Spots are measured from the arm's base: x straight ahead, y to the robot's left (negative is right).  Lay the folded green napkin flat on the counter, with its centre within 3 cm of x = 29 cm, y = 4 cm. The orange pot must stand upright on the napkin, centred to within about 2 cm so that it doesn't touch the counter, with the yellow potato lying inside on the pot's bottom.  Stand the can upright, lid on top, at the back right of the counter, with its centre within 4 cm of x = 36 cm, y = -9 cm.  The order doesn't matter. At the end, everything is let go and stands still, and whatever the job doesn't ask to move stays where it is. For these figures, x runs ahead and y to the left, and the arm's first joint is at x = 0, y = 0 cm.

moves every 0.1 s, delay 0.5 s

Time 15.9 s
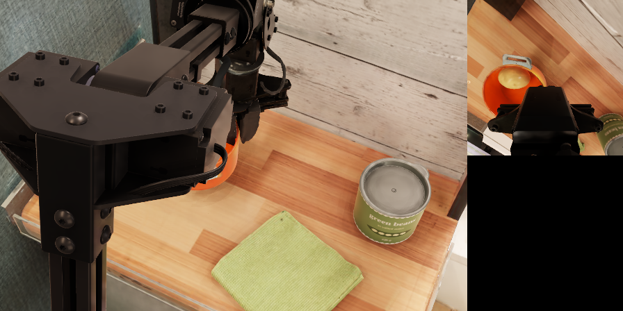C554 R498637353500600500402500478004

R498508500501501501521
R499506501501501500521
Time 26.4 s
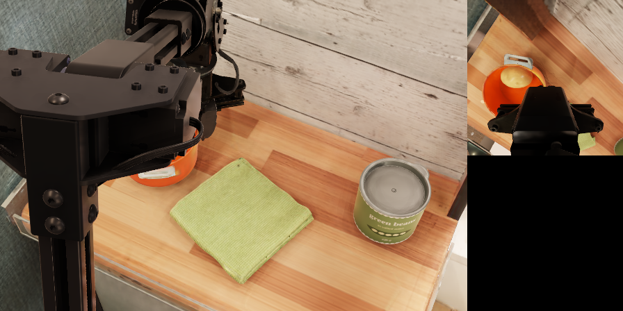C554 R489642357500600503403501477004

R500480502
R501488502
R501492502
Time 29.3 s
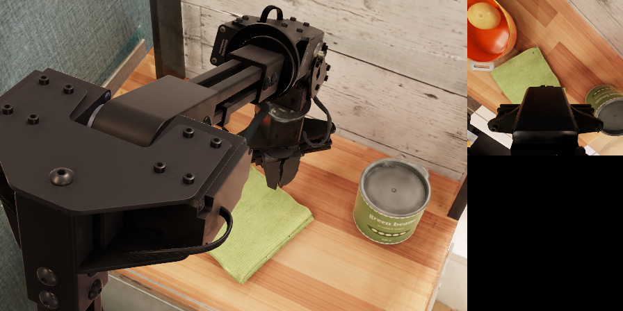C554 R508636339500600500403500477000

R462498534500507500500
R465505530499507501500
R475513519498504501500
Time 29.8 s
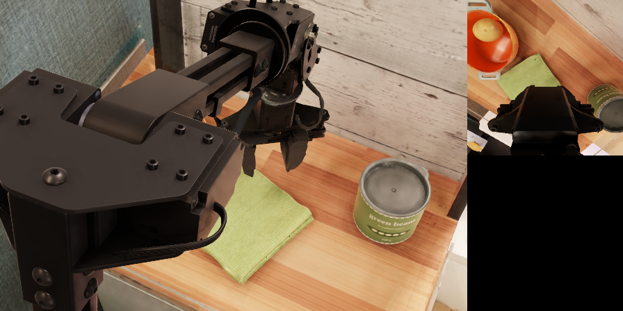C554 R505633344500600502401501485028

R496510503
R497507502
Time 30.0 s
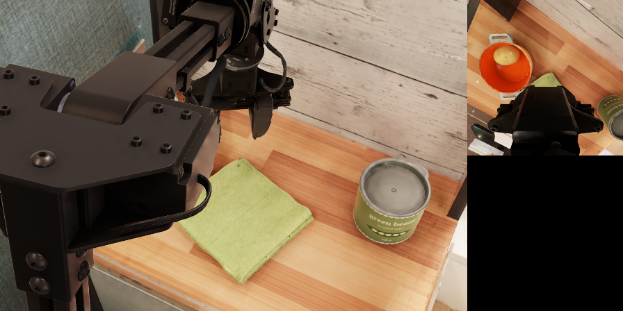C554 R498631351501600503400501491028

R497506502
R497504502
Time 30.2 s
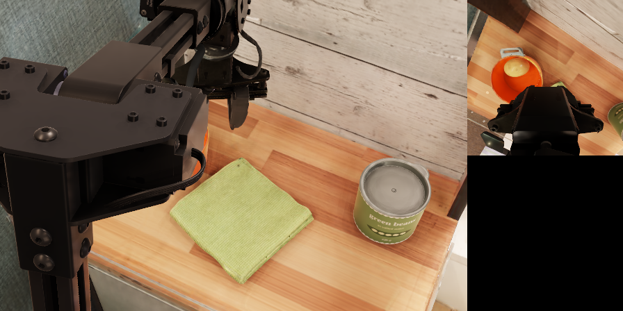C554 R493633354500600501400501494028

R498504502
R498505502
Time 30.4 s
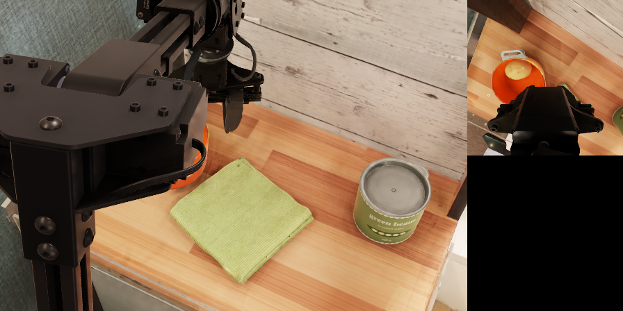C554 R493635354500600500400500494028

R498503502
R498502501
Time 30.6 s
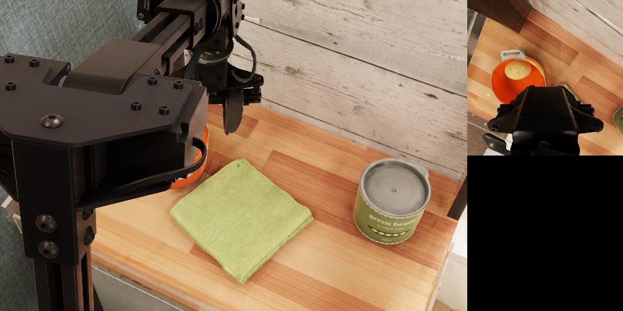C554 R493635354500600499400500494028

hold
hold
hold
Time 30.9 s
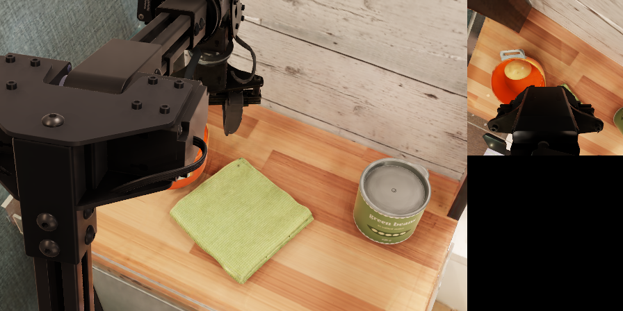C554 R492636354500600499400500494028

hold
R499510498
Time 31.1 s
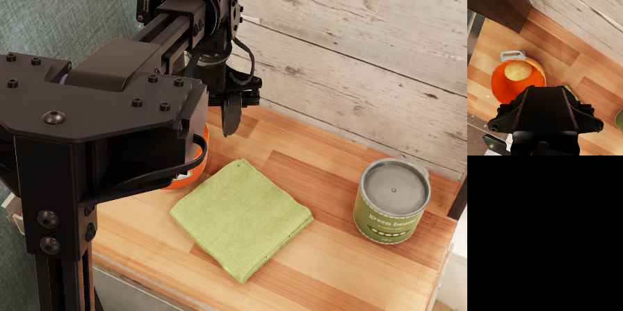C554 R492636355500600499400500494028

R498518497
R499520496
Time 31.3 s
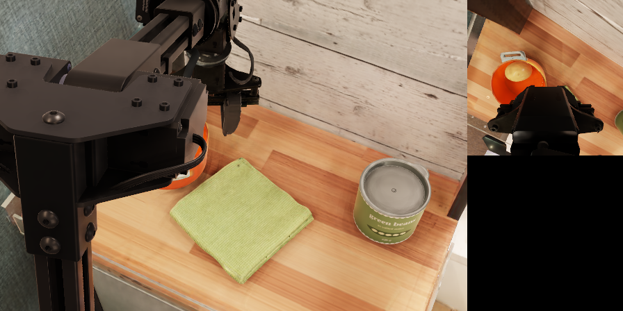C554 R492636355500600499400500494028

R498521494
R499514496
R499508497
R499504498500500501471
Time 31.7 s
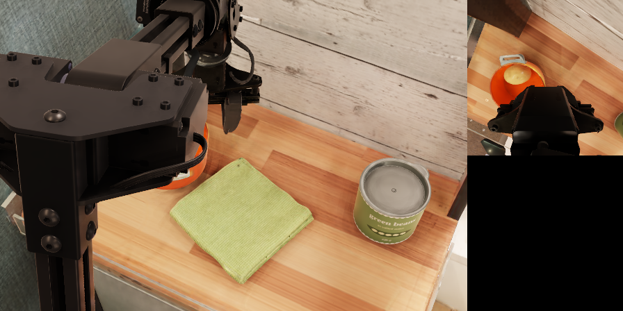C554 R492637356501600502400501494028

R499502498500500501471
R499501497500500500485
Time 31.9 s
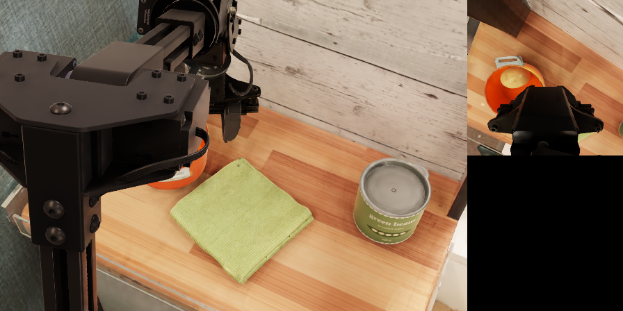C554 R492641356501600502400501494028

R500502497
R500501498
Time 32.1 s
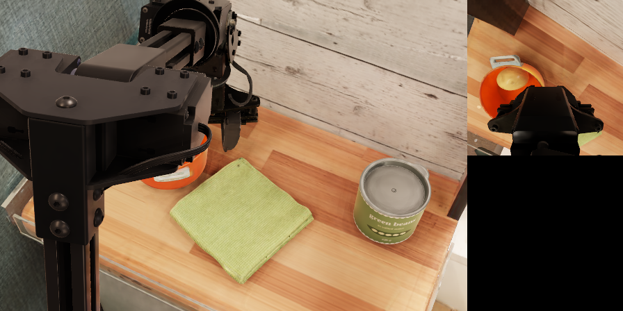C554 R492644355501600502400501494028

R499502498
R500493498
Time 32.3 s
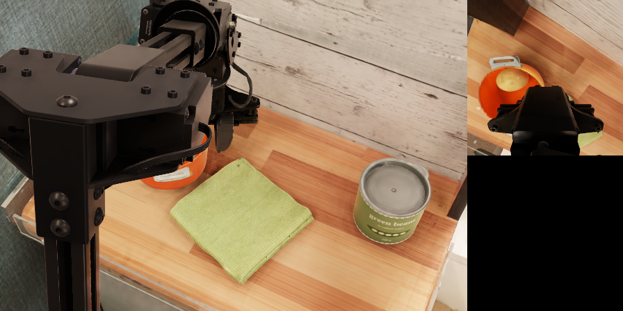C554 R492644356501600502400501495010

R500483499
R500479499
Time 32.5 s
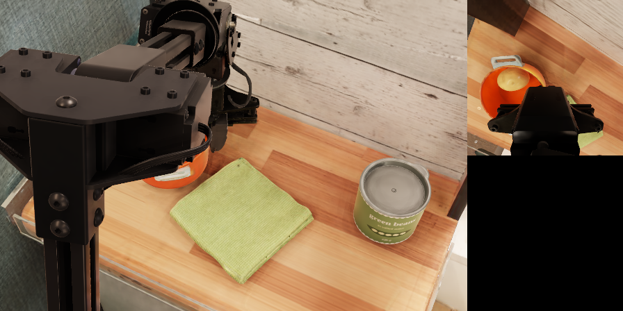C554 R492644356500600503400501495004

R500475499
R500481500
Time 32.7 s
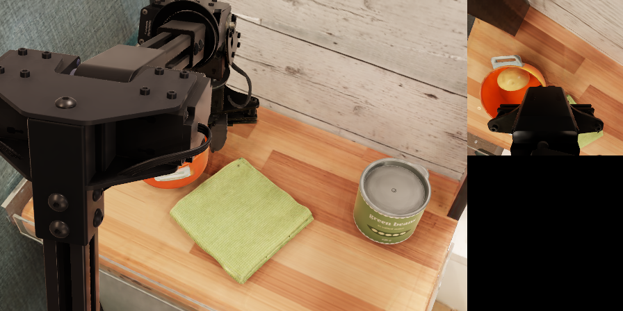C554 R492644355501600503400501495004

R500490501
R501494501
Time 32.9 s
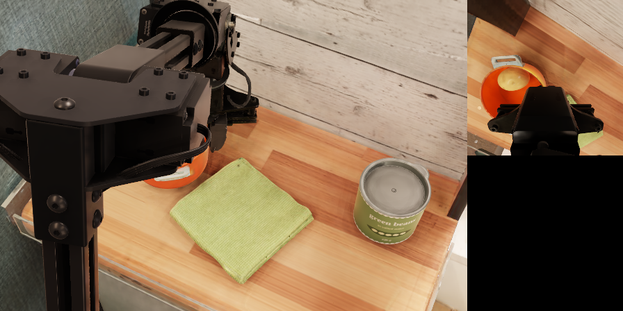C554 R492643355501600503400501495004

R501494500
R500494501
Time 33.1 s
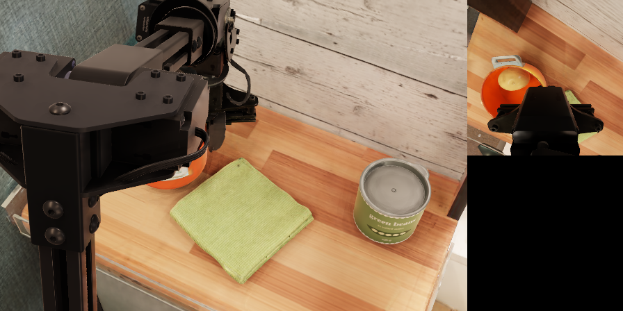C554 R491641354500600501400500495004

R501494500
R500495501
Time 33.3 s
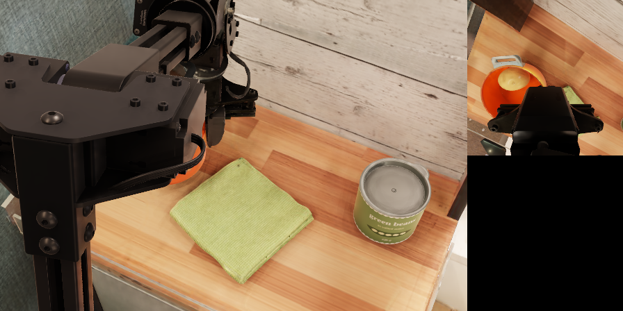C554 R491639354500600501400500494004

R500497500
hold
hold
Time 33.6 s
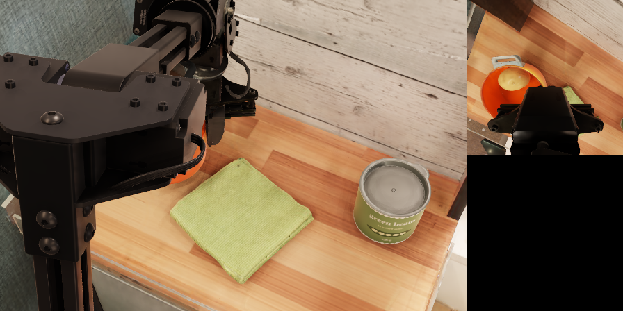C554 R491639354500600501400500494004

hold
hold
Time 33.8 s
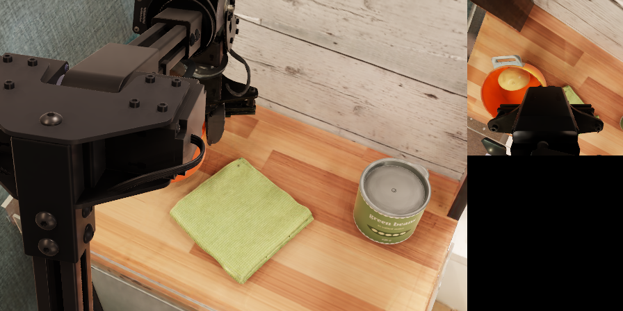C554 R491638354500600501400500495004

R506497494
R512492489
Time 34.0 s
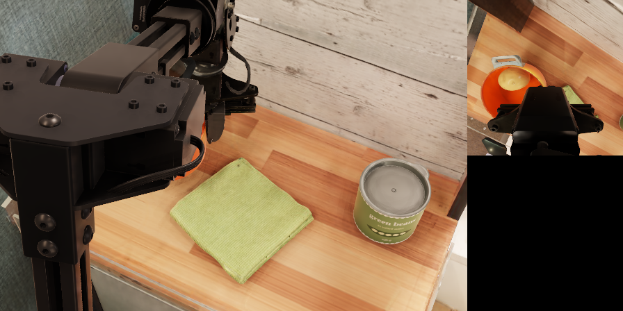C554 R491638354500600501400500495004

R525496474
R540502462
R543509460
R539512467
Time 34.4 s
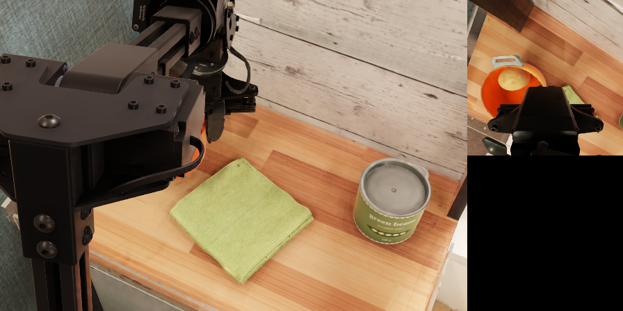C554 R491637354500600501400500495004

R524515479
R512519490
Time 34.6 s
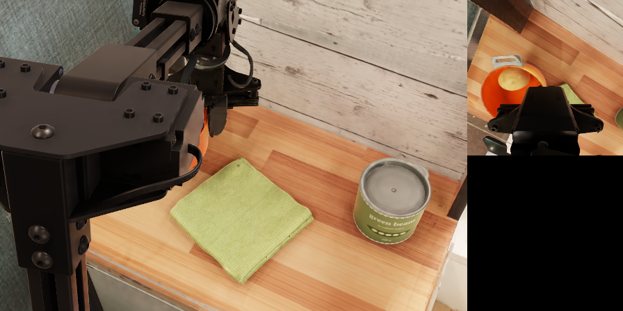C554 R493635352500600503400500494004

R504514497
R501512498
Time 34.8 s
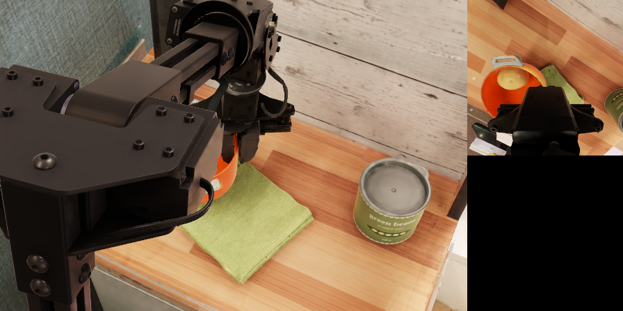C554 R501635344500600500400500494004

R501508499500499501521
R501505499500499500521
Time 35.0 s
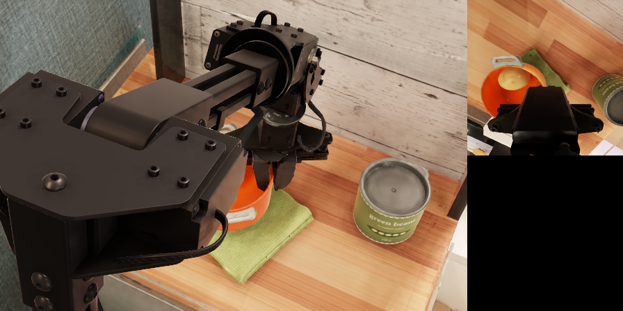C554 R508638339500600501400500496004

R501504499500499500515
R501505499
